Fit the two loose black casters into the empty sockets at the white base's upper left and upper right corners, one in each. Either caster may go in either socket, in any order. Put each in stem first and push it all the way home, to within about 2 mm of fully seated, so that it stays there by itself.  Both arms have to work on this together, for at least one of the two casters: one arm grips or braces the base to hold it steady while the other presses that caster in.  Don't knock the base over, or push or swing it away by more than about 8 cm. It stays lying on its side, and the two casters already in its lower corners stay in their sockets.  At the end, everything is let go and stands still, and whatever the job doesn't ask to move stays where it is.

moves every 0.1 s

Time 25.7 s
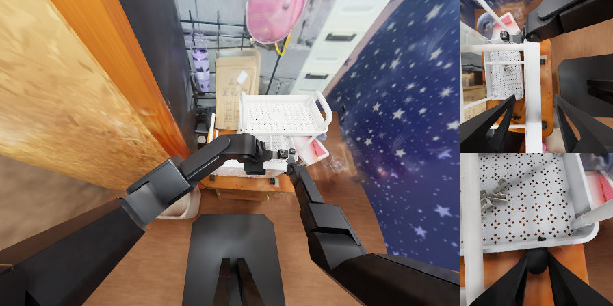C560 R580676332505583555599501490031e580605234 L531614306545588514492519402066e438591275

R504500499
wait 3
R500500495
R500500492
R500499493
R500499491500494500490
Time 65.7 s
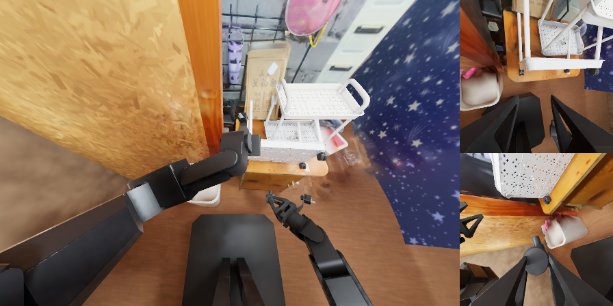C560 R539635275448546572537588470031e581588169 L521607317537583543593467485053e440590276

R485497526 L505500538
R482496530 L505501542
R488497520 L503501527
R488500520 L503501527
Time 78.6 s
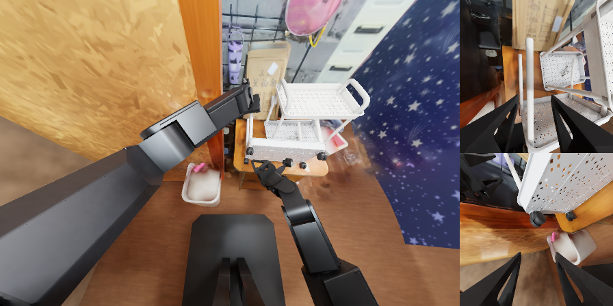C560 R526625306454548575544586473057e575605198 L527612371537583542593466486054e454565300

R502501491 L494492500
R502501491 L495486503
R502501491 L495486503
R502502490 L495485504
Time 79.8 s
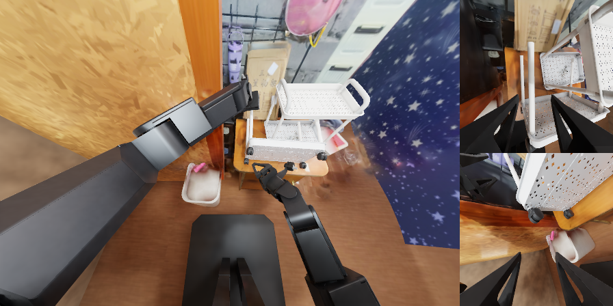C560 R527625302454548575544585473057e576603195 L525607371537583543593466485054e451563301

hold
hold
hold
hold
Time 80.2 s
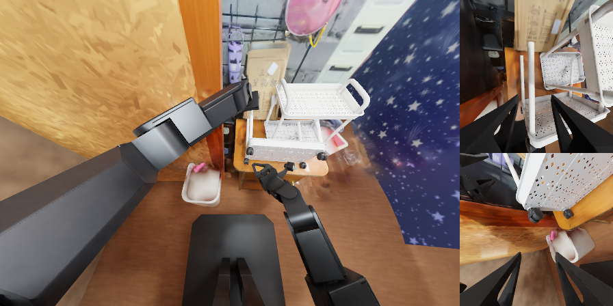C560 R527625302454548575544585473057e576603195 L525607371537583543593466485054e451563301

hold
hold
hold
hold
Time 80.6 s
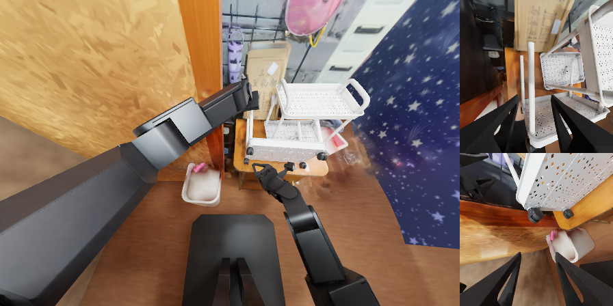C560 R527625302454548575544585473057e576603195 L525607371537583543593466485054e451563301

hold
hold
hold
hold
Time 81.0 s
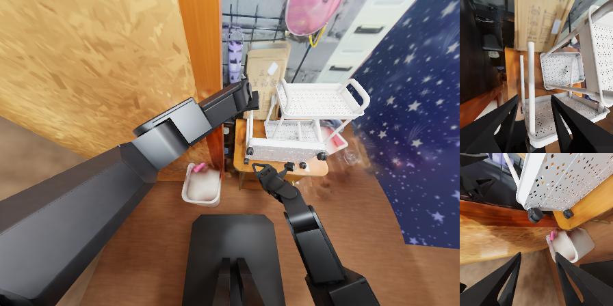C560 R527625302454548575544585473057e576603195 L525607371537583543593466485054e451563301

done
